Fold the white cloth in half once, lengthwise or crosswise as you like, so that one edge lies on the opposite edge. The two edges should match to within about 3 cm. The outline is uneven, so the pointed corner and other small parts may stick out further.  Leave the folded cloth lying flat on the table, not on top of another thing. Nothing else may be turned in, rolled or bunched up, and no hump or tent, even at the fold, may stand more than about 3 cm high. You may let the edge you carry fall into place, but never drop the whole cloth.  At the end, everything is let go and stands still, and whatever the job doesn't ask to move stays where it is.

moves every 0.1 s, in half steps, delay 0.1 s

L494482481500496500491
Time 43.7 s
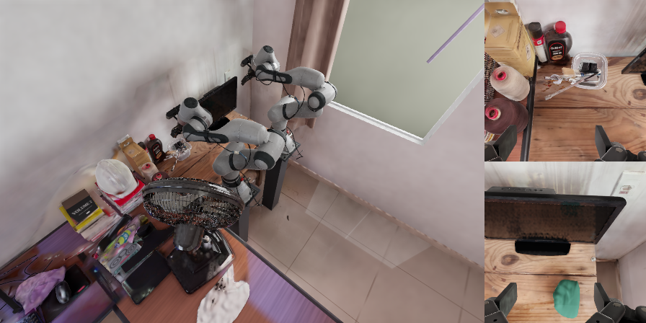C551 R503762648460586532561499579089e616717544 L400766517463588530564500577089e531716439

L490462460503492501491
L487436425504488503484
L488424411504488503492
L492416397504486503484
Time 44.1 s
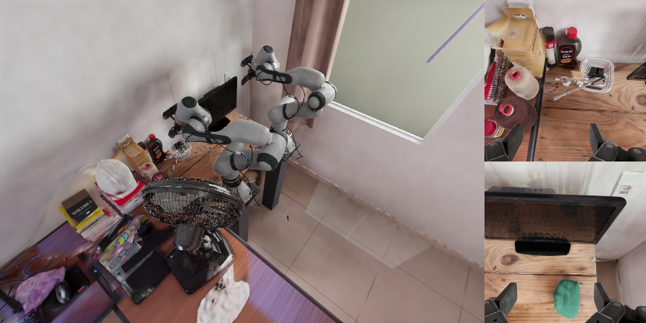C551 R503762648460586532561499579089e616717544 L397754505459586530557499582071e535719441

L494414396504486503492
L501414393503484505484
L505416392503484505491
L513418393504484507482
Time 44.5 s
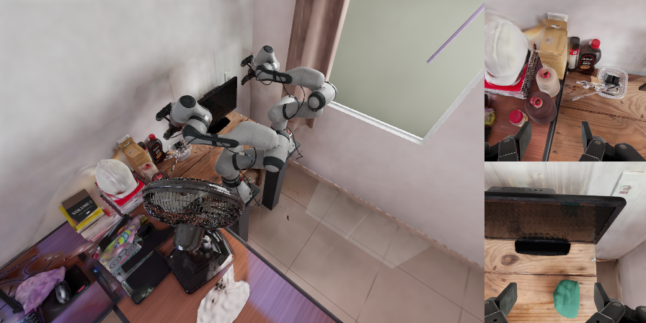C551 R503762648460586532561499579089e616717544 L397736483452584527547499588058e539723444

L515418394506486506487
L518418395506484506493
L520416394504484507500
L523418396505484509500
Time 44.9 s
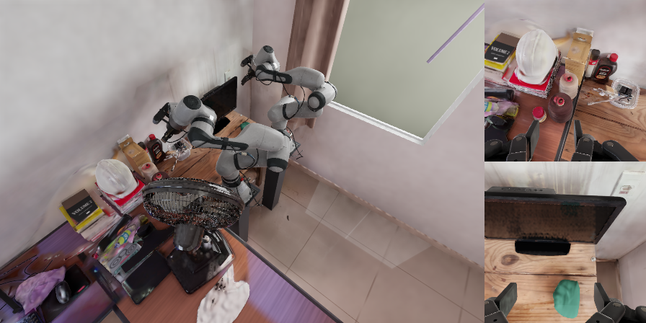C551 R503762648460586532561499579089e616717544 L400718460444579524536497593044e542725446

L525420395505484509500
L529422393505484509500
L531422394505484509500
L535426392505484509500
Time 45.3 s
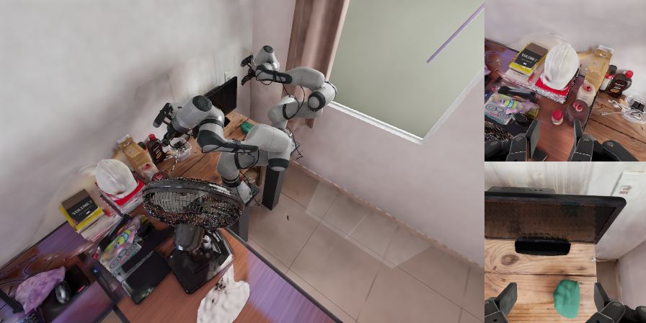C551 R503762648460586532561499579089e616717544 L406701438435574519524496597044e542725448

L539428390505484509500
L542436389507484508500
L544440388507482510500
L549450385506482511500
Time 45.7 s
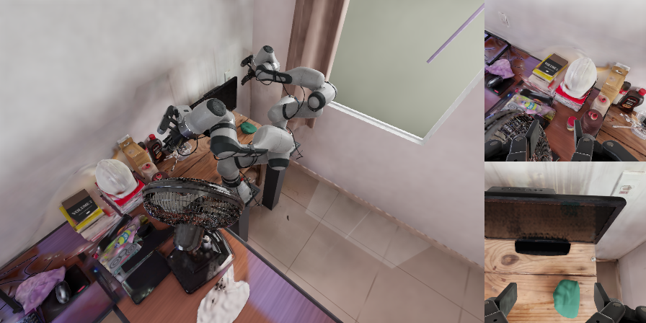C551 R503762648460586532561499579089e616717544 L416685412426566513510492599044e541723448

L554456385505482509500
L557468383507482508500
L558474380508484507500
L562490380508484507500
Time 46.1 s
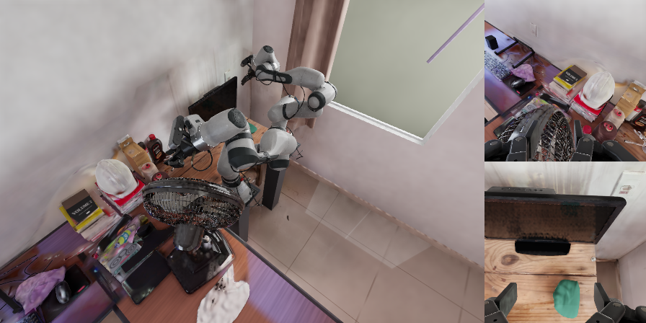C551 R503762648460586532561499579089e616717544 L426679390421561506498487599044e540723446

L565500381507484505500
L565516385506484503500
L566526387508484502500
L566540391510484501500
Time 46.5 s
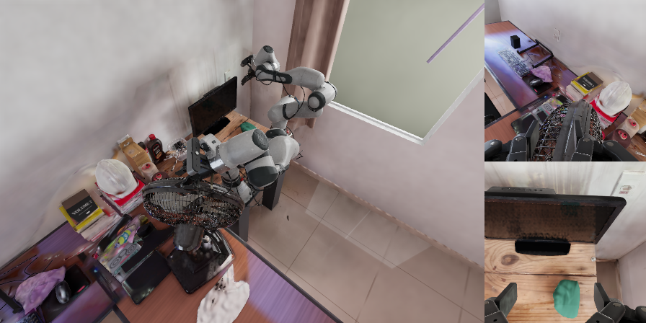C551 R503762648460586532561499579089e616717544 L441682366418558500486481597044e539724443

L565550394512486501500
L563564402511488499500
L560572406510488497500
L558584414512488496500
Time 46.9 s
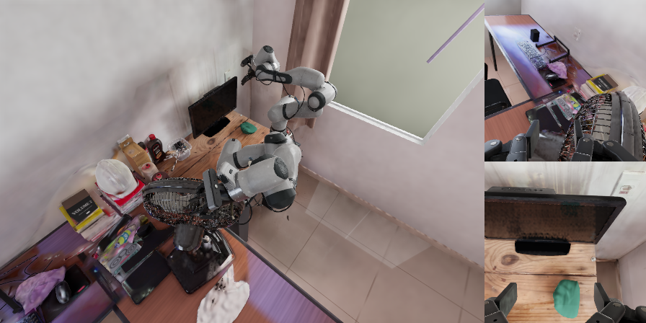C551 R503762648460586532561499579089e616717544 L454695344419558496476473593044e540726439

L556590419512488496500
L552598424511488494500
L549602426511488494500
L542606430510488493500
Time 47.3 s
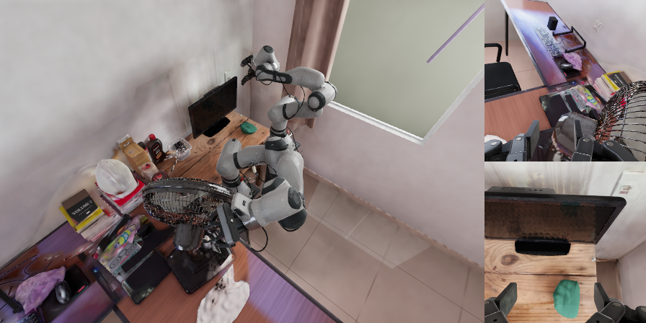C551 R503762648460586532561499579089e616717544 L466715328422562493466466588044e541731436

L541610432510488493500
L535614438509488491500
L532616442509488491500
L527620445506488490500
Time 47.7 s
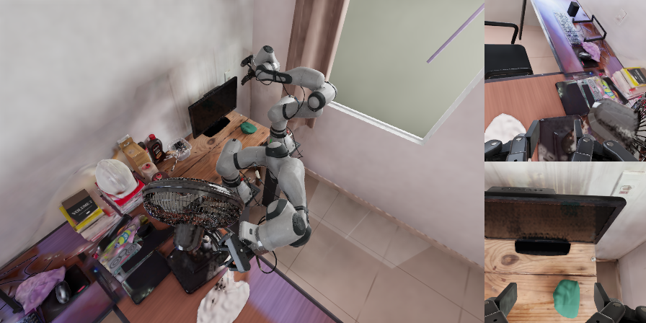C551 R503762648460586532561499579089e616717544 L475743314428569491454462581044e542737432

L525624445505488488500
L523626451504486486500
L520626453503486485500
L516626457501486486500
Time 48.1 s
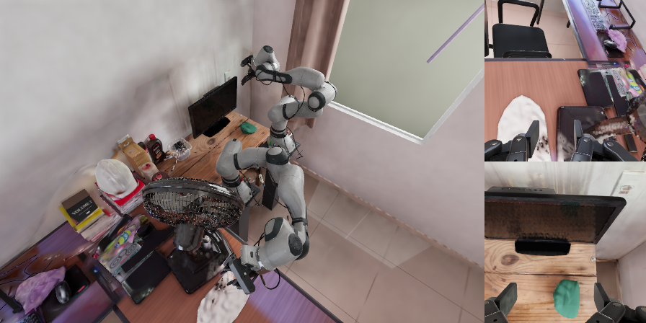C551 R503762648460586532561499579089e616717544 L480769304436576487443465574044e542742430

L516630457500486487500
L516632462499486485500
L516632466498486483500
L514630472498486483500
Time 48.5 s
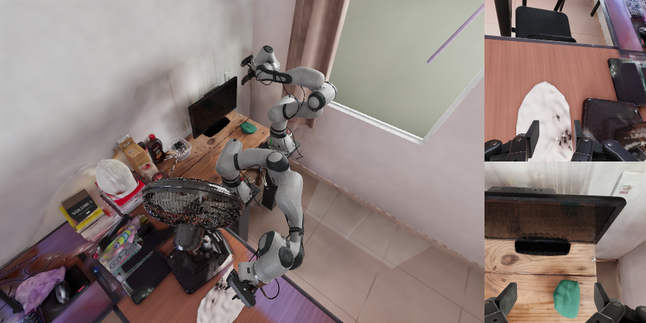C551 R503762648460586532561499579089e616717544 L484793297446582481434472569044e543746428

L516630475498488483500
L517634482496488484500
L518634483496488484500
L519634490496488484500
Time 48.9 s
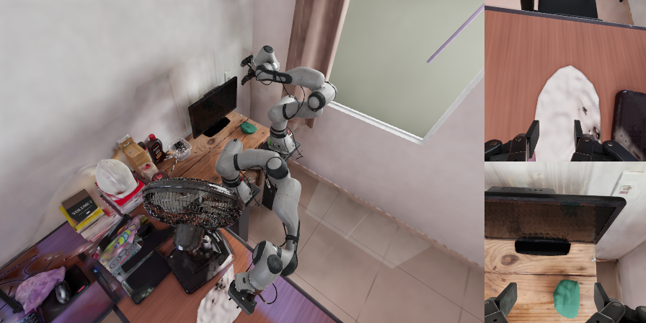C551 R503762648460586532561499579089e616717544 L487821294458587476425481563044e543751426

L523634492495490482500
L523628497491490484500
L522622502492492486500
L521604505493494490500
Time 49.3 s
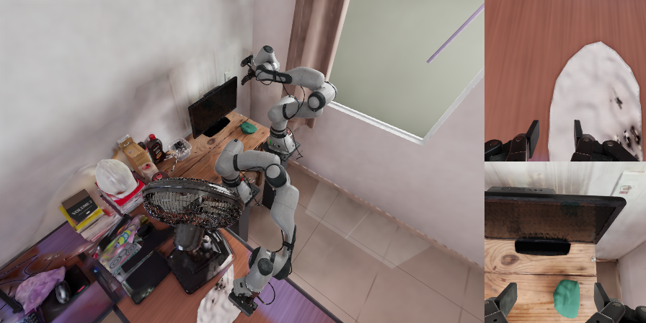C551 R503762648460586532561499579089e616717544 L493848293470590470419493559044e543757424

L518588504495496491500
L513560502495496491500
L510544501496498493500
L504520500
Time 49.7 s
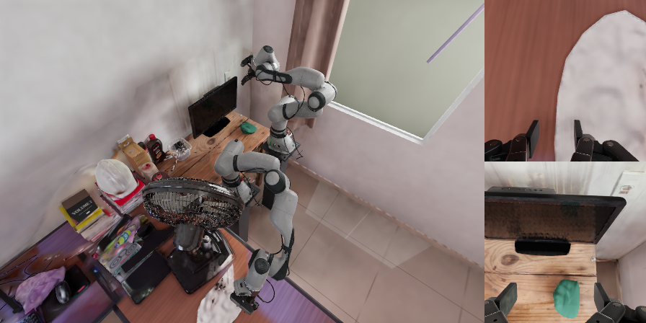C551 R503762648460586532561499579089e616717544 L495862295475591466418499557044e543761422

L503508501
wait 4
L496506497
L494510497
L493512495
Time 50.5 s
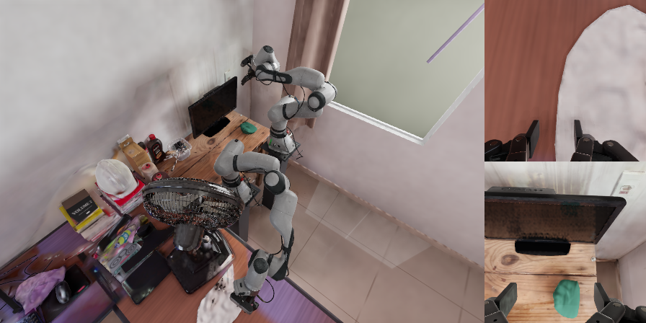C551 R503762648460586532561499579089e616717544 L495864294476591466418499557044e542762422

L494512494498502501500
L496512493
L497512495
L498512496
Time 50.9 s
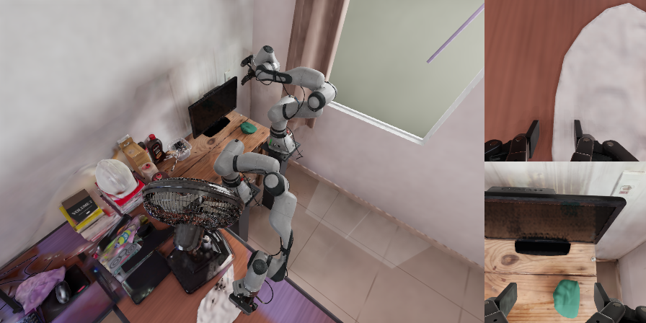C551 R503762648460586532561499579089e616717544 L494867294475591466418499558044e542764421

L498512496
L501510497
L501512497
L501514497
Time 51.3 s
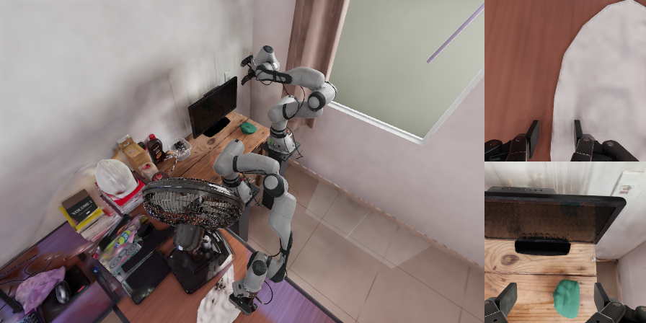C551 R503762648460586532561499579089e616717544 L494868294475591466418499558044e541765420

L499512498
L499512498
L500500500
hold
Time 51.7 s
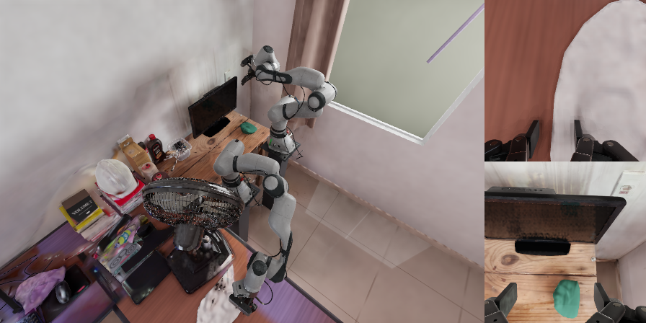C551 R503762648460586532561499579089e616717544 L494869293475590466418499558044e541766420

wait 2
L501502502500500500460
L501502502500500500460
L501502502500500500460
L503504501500500500468
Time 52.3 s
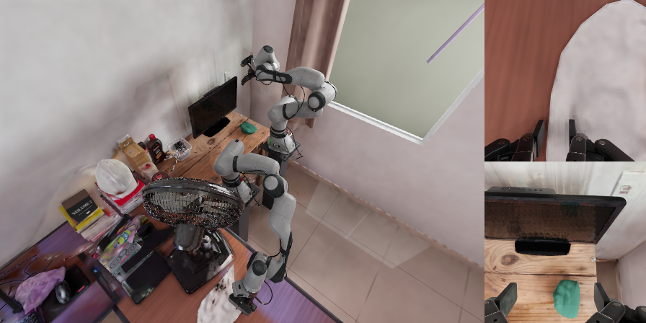C551 R503762648460586532561499579089e616717544 L493869293475590465419499558023e541765420

L504504503500500500477
L497506504500500500486
L498504501500500500491
L498502501500500500491
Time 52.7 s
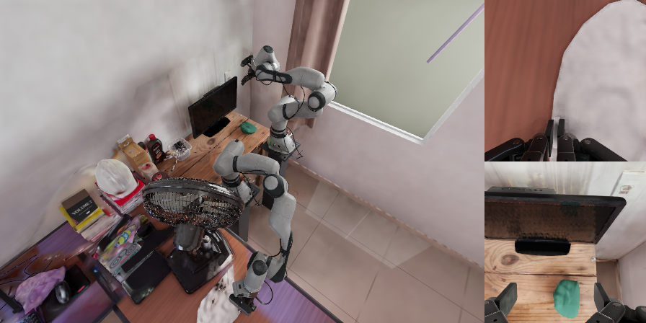C551 R503762648460586532561499579089e616717544 L494869293475590465419500558009e541765420

L498502501502500499491
hold
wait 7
L504486498
L507470496
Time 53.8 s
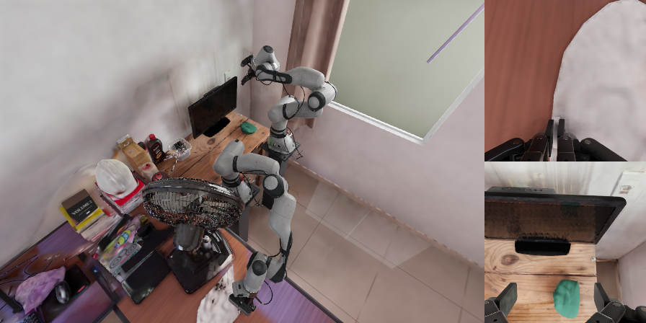C551 R503762648460586532561499579089e616717544 L494869293475591466419500558009e541764420

L510440493
L510422493501502502491
L501416502501506502491
L493418508502508504491
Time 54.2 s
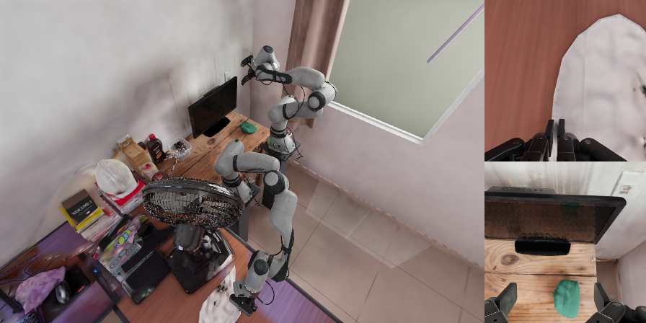C551 R503762648460586532561499579089e616717544 L495856292474591467420499559009e542759422

L471432527502508504491
L456444540504508503491
L442470552503510505491
L440482553503510505491
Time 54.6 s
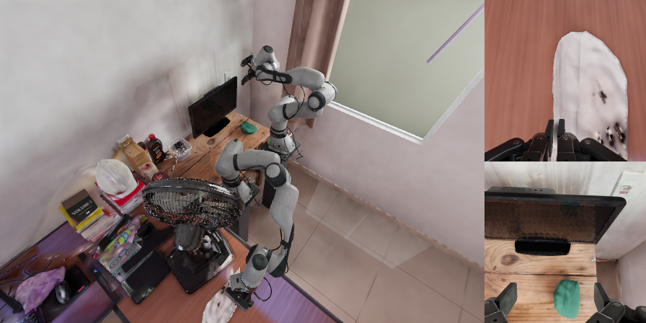C551 R503762648460586532561499579089e616717544 L485845301469591471424495565009e544753427

L443500554504508507491
L442508552503508505491
L445522546503508505491
L449532544500506504491
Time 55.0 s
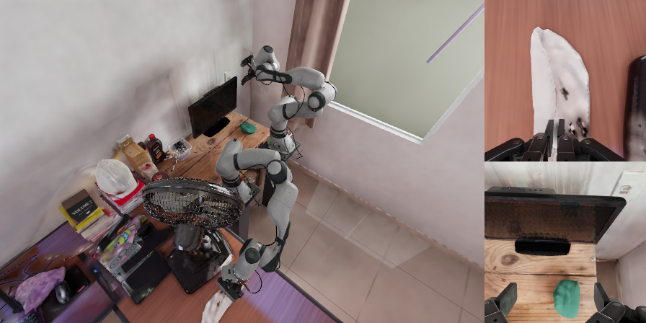C551 R503762648460586532561499579089e616717544 L474848311465590476429490569009e545753428

L457542534500504504491
L462550527500504504491
L476548515500504504491
L483544507500502504491
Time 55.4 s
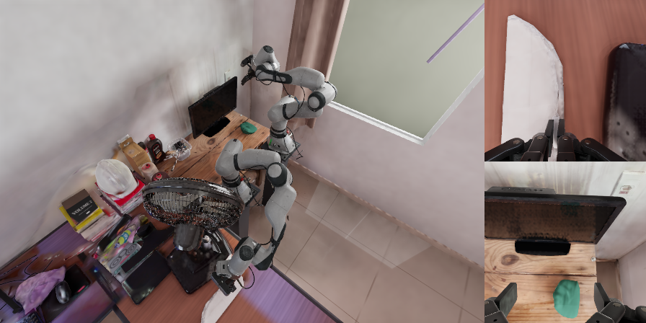C551 R503762648460586532561499579089e616717544 L466859318461590479431487572009e546756428

L494530501
L496522497
L499506494
L501498493
